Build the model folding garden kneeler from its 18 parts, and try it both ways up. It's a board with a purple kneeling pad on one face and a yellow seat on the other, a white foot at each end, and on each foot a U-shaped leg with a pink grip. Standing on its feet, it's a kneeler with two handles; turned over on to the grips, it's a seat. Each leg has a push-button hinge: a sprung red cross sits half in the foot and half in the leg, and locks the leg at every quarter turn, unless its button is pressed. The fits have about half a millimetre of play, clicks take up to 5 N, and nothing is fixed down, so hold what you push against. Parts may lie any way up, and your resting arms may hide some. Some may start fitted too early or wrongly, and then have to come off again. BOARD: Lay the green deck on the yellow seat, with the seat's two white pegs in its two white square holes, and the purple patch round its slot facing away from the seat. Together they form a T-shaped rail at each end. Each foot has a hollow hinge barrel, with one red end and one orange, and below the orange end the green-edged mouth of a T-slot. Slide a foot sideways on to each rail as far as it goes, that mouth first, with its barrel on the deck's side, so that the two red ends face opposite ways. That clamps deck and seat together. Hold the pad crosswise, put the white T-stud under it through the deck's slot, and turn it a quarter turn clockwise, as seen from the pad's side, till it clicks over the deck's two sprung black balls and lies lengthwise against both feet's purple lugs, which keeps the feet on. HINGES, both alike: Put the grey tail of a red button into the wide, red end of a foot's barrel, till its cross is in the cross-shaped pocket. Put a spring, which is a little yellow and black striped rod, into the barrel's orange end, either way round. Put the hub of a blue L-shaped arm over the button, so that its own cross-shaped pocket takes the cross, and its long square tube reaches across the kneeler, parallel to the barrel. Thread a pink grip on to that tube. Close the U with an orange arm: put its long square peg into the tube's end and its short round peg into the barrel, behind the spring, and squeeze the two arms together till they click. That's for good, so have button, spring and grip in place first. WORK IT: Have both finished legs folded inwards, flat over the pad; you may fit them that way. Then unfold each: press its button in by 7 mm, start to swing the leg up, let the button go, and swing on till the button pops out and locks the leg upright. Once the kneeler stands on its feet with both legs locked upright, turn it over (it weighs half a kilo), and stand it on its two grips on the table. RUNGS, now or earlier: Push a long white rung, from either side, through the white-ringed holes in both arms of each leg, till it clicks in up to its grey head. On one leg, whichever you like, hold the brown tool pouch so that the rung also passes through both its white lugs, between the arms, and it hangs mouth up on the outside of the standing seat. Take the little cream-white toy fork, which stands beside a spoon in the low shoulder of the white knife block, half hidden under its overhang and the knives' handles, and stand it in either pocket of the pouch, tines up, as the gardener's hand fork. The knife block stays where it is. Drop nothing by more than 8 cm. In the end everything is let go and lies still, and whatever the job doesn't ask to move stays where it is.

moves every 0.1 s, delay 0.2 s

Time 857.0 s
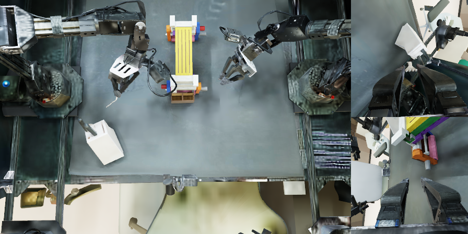C579 R533731324429549450499570571022 L457710310469573439471432433022

L518493499519494508490
L518493499519493507490
L518493498520493506490
L518493498520493504490
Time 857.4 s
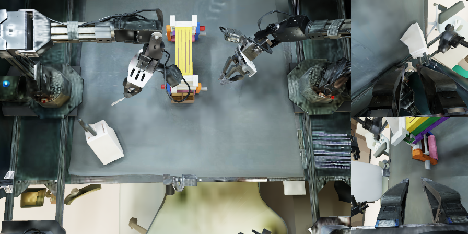C579 R533731324429549450499570571022 L463709309462579452488445418022

L518493498520493503490
L518493498520492503490
L519493499520492502490
L519493499520492500490
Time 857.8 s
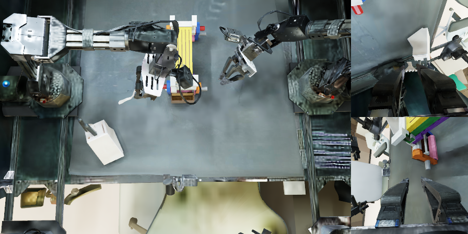C579 R533731324429549450499570571022 L469709309457584467503465406022

L518492498521491499490
L518492498521490498490
L518492499521490497490
L518493499520490495490
